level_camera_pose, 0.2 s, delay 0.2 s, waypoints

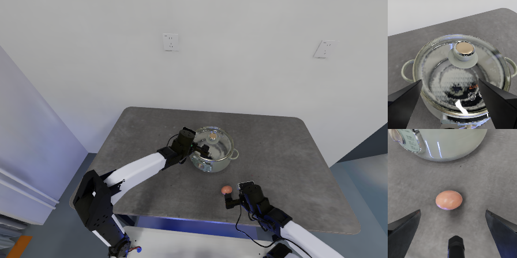R 205 737 281, -22 74 64, 97 10 22, 88. L 33 616 477, 46 55 70, 85 -3 -53, 78. Camera 828, 1 73 68, 100 -2 0
R551684320478574564597510522088 L508654369546555570585497447078

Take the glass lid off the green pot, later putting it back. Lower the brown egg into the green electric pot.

R549686321483581556597505522088 L516652373548560564580499440078
